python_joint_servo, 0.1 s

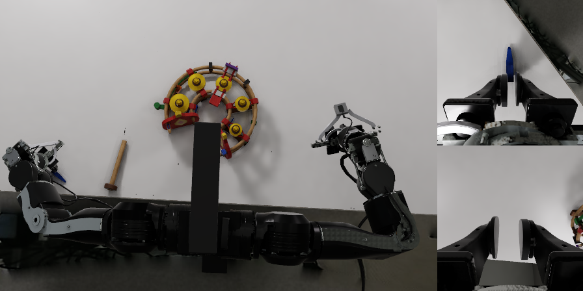R joints 7 67 -22 101 66 2 -53, 287 -306 148, 45 11 -89, -26 97 -1, 25. L joints -4 -55 3 45 -69 8 73, 137 467 20, -10 -11 -99, -78 63 1, 10. Camera 10 -17 1560, 15 1 -99, 7 -100 0
right.servo_j([0.116, 1.164, -0.392, 1.756, 1.154, 0.041, -0.928])
right.gripper.move(0.025)
left.servo_j([-0.063, -0.960, 0.051, 0.793, -1.202, 0.145, 1.270])
left.gripper.move(0.010)

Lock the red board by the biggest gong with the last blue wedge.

right.gripper.move(0.026)
left.servo_j([-0.014, -0.998, 0.016, 0.868, -1.233, 0.182, 1.301])
left.gripper.move(0.000)
